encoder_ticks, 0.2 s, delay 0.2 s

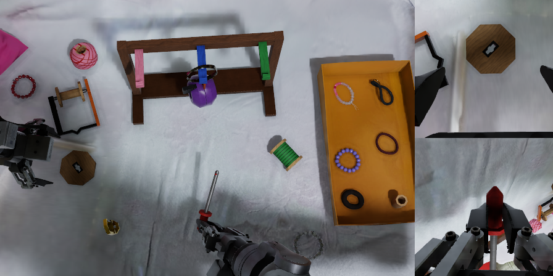R joints -31 53 -57 108 -83 -6 -42, 347 62 74, 48 49 -73, -7 85 53, 16. L joints 30 -31 14 -71 0 -11 68, 456 380 88, 8 -41 -91, -99 5 -11, 97. Camera 146 40 1229, 32 2 -95, 7 -100 0
1692,2649,1402,3278,1099,1979,1567,16,2395,1693,2211,1241,2046,1921,2821,97

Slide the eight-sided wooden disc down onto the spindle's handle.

1731,2608,1349,3237,968,2018,1740,0,2395,1693,2211,1241,2048,1921,2822,98
